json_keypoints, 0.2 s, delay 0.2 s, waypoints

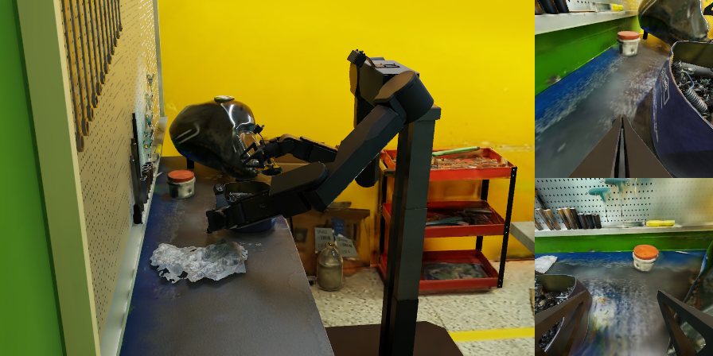R 443 -215 160, 94 3 -35, 2 -100 -3, 99. L 557 54 56, 35 -86 -36, -92 -38 1, 2. Camera 552 1791 824, -9 -94 -34, -100 10 0
{"right": {"points": [330.1, -218.8, 201.6, 441.4, -155.7, 162.2, 443.9, -274.4, 158.1]}, "left": {"points": [515.0, 157.5, 99.5, 547.1, 49.8, 56.0, 567.8, 58.4, 55.8]}}

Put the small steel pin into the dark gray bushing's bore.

{"left": {"points": [525.3, 149.6, 102.3, 559.6, 43.1, 57.8, 578.1, 50.9, 58.0]}}
